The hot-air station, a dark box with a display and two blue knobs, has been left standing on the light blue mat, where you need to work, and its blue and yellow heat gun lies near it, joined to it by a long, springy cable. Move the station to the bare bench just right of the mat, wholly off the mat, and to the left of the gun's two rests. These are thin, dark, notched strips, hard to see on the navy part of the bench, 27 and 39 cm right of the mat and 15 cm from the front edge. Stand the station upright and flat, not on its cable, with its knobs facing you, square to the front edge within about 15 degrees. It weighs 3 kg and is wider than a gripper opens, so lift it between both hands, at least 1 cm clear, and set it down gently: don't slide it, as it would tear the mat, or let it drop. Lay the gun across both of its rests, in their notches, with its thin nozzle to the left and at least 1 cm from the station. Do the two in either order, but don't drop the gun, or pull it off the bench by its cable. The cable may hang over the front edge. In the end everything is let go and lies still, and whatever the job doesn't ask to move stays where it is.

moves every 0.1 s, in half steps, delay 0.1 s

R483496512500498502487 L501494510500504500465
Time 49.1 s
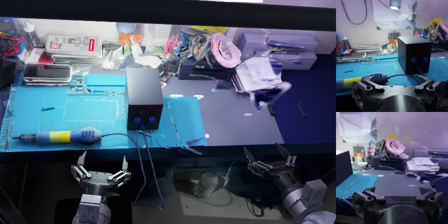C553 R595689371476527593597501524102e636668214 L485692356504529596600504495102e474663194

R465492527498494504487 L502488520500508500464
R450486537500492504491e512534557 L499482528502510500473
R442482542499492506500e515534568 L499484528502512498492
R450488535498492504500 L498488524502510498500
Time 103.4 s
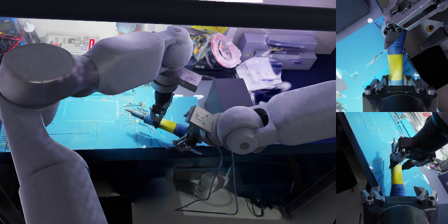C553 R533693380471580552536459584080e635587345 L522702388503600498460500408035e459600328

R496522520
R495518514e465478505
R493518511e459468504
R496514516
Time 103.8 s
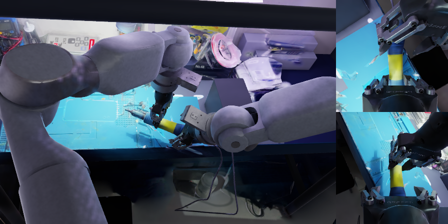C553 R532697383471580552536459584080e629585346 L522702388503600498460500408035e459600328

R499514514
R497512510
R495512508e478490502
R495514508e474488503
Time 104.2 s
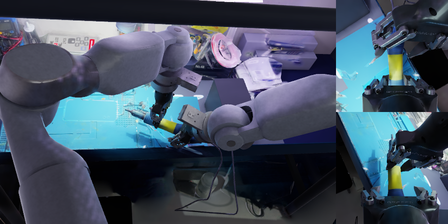C553 R531699385471580552536458584080e626583347 L522702388503600498460500408035e459600328

R497508510
R499504506
hold
hold
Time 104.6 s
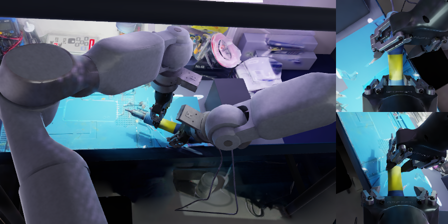C553 R531700386472580552536458583080e623582347 L522701388503600498460500408035e459600328

hold
R500500500502500500460
R500500500502500500460
R500502498500500500460
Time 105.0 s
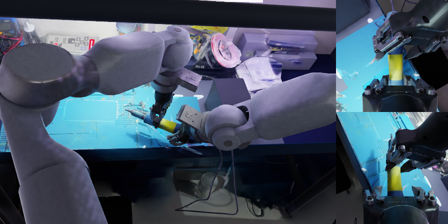C553 R531700386472580553536458583061e623582347 L522701388503600498460500408035e459600328

R500502498500500500460
R500500500500500500460
R502498502502500500465
R502498502502500500465
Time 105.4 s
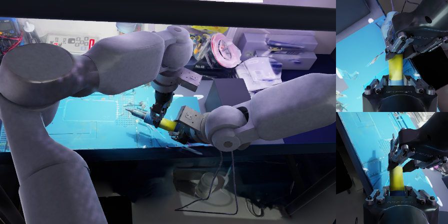C553 R531701385471580553536458583036e623582347 L522701388503600499460500408035e459599328

R502500502500500500465
hold
hold
hold
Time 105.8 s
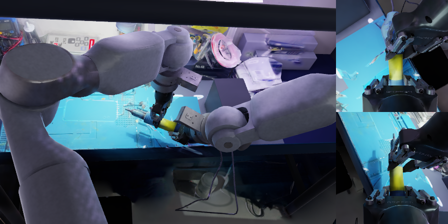C553 R531701385471580553535458583036e623582347 L522701388503600499460500408035e459599328

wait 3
L500500500500500502537
L500500500500500502537
L502500500500500500532
R496498498 L500500504500500500513
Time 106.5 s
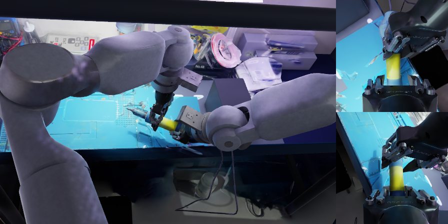C553 R531701386472580553536458583036e623582347 L522701387503600498460499408063e459599328

R494498497
R496498498
R496498498
R496498498
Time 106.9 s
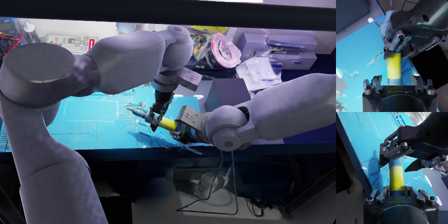C553 R531701386471580553536458583036e623582347 L522701388502600498460499408070e458599328

L498480498
L494460497
L484448496507500491500
L474448495512502481500e426466455
R507500489500494500490 L457456488516504477500e402476432
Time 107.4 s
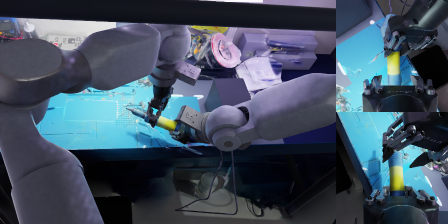C553 R531701386471580553536458583036e624582347 L519692388509600502460506408070e451596322

R516498479500488500490 L447462483518504476500
R527498469500482500490 L440476476516504475500
R532498465500478500490e532468483 L440482478516504477500
R529500469500482500490e526470484 L450488481514502483500
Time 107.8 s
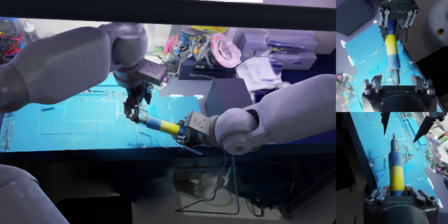C553 R534700380464580549525458587036e628578345 L506686385526596515460524412070e432595307

R542498466500478498490 L454496481509502487500
R552496457500472498490 L457498484509504487500
R554498465498478498490 L459500488507500489500
R558500478498484500490 L471502489505500492500
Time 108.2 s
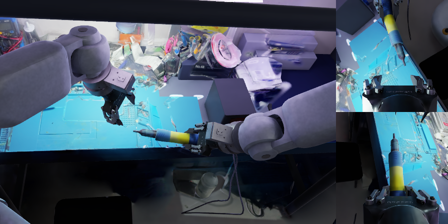C553 R541699373458580543510457590036e635573341 L497686383533592520462533414070e423597294

R567498489500486500490e570488465 L481500492505502494500
R581502492500488500490e577490457 L477502494505500494500
R555502493498492500490 L484502496
R556502502498496500490 L494502497
